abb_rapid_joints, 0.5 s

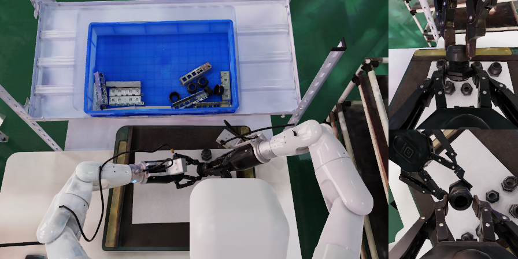R joints 97 -63 -75 43 -65 -74 46, 458 -26 252, 2 64 -76, 80 -47 -38, 40. L joints -74 55 66 -44 46 61 19, 459 -2 223, 22 -84 -49, -98 -16 -15, 41. Camera 69 30 1441, 41 0 -91, 0 -100 0
T_ROB_R: MoveAbsJ [96.6,-62.8,-75.0,43.3,-64.7,-74.0,45.6], vmax, fine, tool0;
T_ROB_R: g_MoveTo 39.7;
T_ROB_L: MoveAbsJ [-74.5,55.4,65.8,-43.9,45.9,60.9,19.3], vmax, fine, tool0;
T_ROB_L: g_MoveTo 40.8;

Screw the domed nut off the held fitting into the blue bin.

T_ROB_R: MoveAbsJ [97.8,-61.6,-74.9,43.6,-64.3,-75.4,45.9], vmax, fine, tool0;
T_ROB_R: g_MoveTo 0.0;
T_ROB_L: MoveAbsJ [-74.6,55.5,65.9,-43.5,45.9,61.1,19.4], vmax, fine, tool0;
T_ROB_L: g_MoveTo 0.0;
